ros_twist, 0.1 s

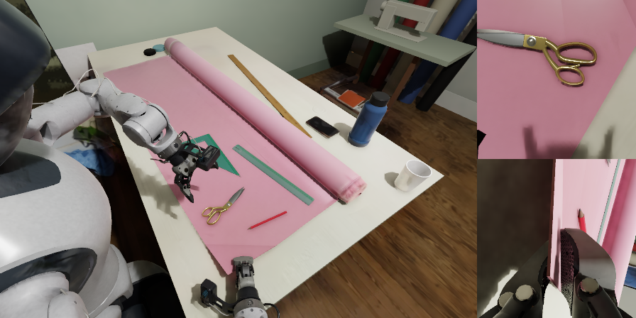R 366 -217 26, 44 81 -40, 24 32 92, 3. L 372 -10 168, 33 -50 -80, -88 -47 -7, 118. Camera 216 -409 748, 39 55 -74, 82 -58 0

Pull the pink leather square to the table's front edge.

right_twist: {linear: {x: 0.000, y: 0.000, z: 0.000}, angular: {x: 0.00, y: 0.00, z: 0.00}}
right_gripper: {position: 0.000}
left_twist: {linear: {x: 0.032, y: 0.061, z: 0.037}, angular: {x: -0.14, y: 0.06, z: 0.16}}
left_gripper: {position: 0.121}
